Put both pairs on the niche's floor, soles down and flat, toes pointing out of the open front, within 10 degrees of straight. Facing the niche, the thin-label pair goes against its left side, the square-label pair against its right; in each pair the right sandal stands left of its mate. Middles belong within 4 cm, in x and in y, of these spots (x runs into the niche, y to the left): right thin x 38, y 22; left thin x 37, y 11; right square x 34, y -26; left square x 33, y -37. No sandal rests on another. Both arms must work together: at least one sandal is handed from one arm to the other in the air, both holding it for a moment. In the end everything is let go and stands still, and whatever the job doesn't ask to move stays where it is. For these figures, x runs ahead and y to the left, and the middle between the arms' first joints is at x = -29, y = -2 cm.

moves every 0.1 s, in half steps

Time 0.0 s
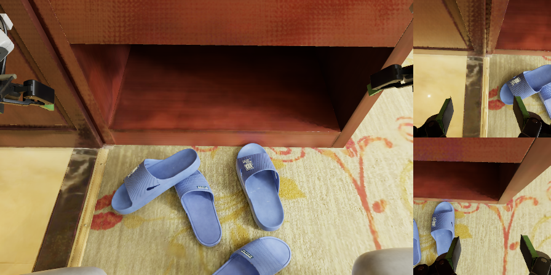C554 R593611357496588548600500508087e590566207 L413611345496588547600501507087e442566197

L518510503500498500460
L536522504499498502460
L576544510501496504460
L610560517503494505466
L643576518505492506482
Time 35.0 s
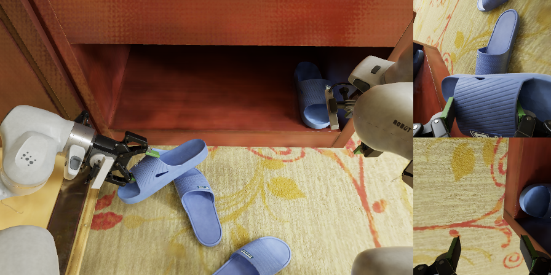C554 R586645352501597523497477597087e585554221 L464677346582556494450567446079e354610249

hold
hold
L515488504502496501490
L531478509506492502490
L560458517508482507490
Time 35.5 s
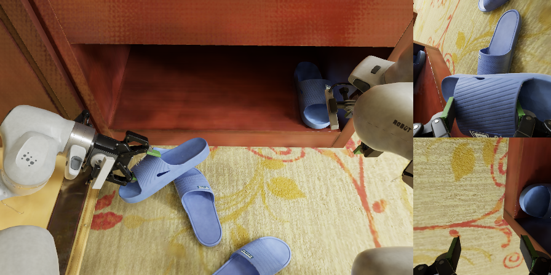C554 R586645352501597523497477597087e585554221 L466675346583556496451569447079e354608249

L583444524511474513490
L598438528512466522490
L606440531513464529490
L604450536512464531490e574308619
L600458542511464534490e617274630
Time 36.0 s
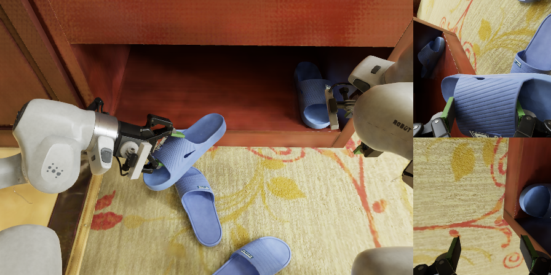C554 R586645352501597523497477597087e585554221 L484660351578560517460569440079e360592258

L594466550511464534490
L590468557511464532490
L591474568511464532490
L591478581513462533490
L600480600512458531490
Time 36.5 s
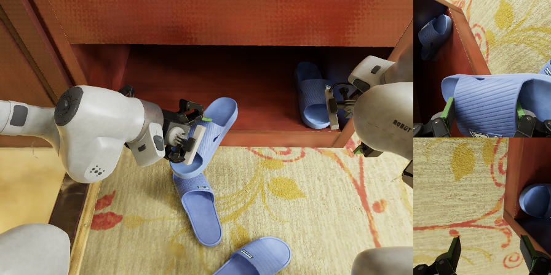C554 R586645352501597523497477597087e585554221 L500654359561571535465564432079e393555273

L611480611513458529490
L625488622512458524490
L633490630513460518490
L625490628515466513490
L609490606515476506490
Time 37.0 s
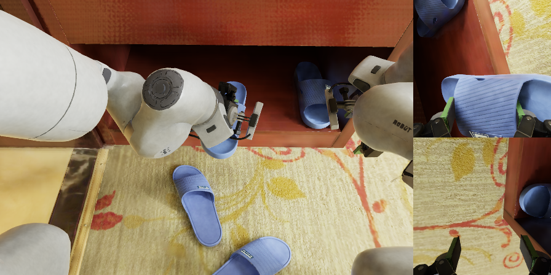C554 R586645352501597523497477597087e585554221 L519655376538578549474560425079e441543275

L617492607513478504490
L621500614513478499490
L635502624513476499490
L640506622513480498490
L642510614513484498490
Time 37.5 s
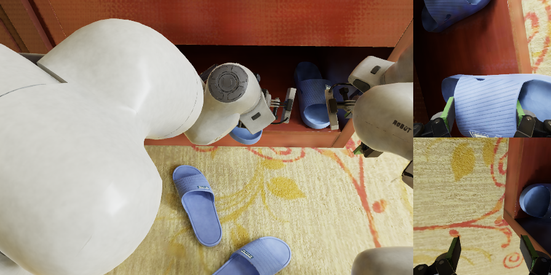C554 R586645352501597523497477597087e585554221 L536662392528578556484562423079e467551280

L631510600514490496490
L617506592514492496490
L601498581514494494490
L593490573512496493490
L584484562512498493490
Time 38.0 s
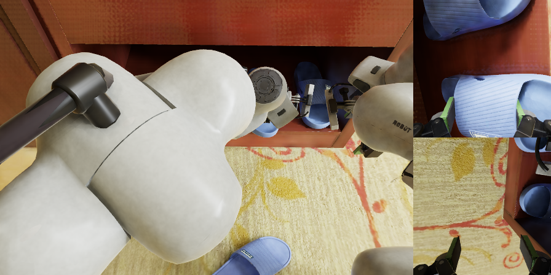C554 R586645352501597523497477597087e585554221 L549670405524576561489564424079e483564287

L579480556510500495490
L571478550510502495490
L566480544510502495490
L559484540510502495490
L556488537507502496490
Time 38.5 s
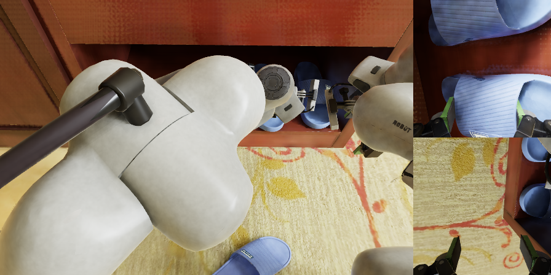C554 R586645352501597523497477597087e585554221 L554671411524574562490566425079e487569291

L552488528507502496490
L548488522507504496490
L500500500500500500490
hold
hold
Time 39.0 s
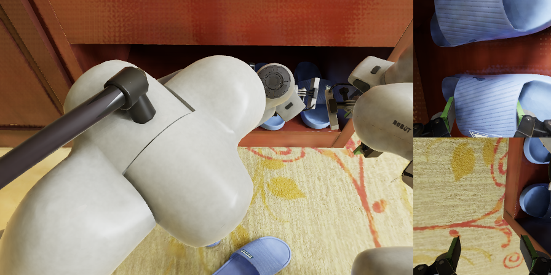C554 R586645352501597523497477597087e585554221 L554672412525574562492566425078e487570292

hold
L502490501
L502482501
L510472503
L515464504502502501490
L527462508504502499490
L537460511506502500490
L542464514508502500490
L548466514509502498490
L550472514509504498490
L551478513509504498490
